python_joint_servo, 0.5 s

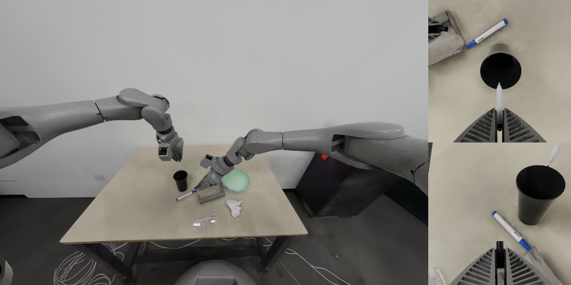R joints 33 -37 -103 -101 66 -37 21, 480 101 119, 4 59 -81, 99 -13 -5, 10. L joints -37 62 86 -108 28 -41 -73, 573 218 235, 36 0 -93, 0 100 0, 7. Base. Camera 49 24 676, 85 0 -53, 1 -100 1
right.servo_j([0.576, -0.647, -1.796, -1.768, 1.160, -0.640, 0.358])
right.gripper.move(0.010)
left.servo_j([-0.640, 1.084, 1.494, -1.887, 0.486, -0.723, -1.273])
left.gripper.move(0.007)
base.move(0.000, 0.000, 0.000)

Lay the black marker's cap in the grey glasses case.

right.servo_j([0.637, -0.559, -1.882, -1.694, 1.655, -0.605, -0.068])
right.gripper.move(0.000)
left.gripper.move(0.000)
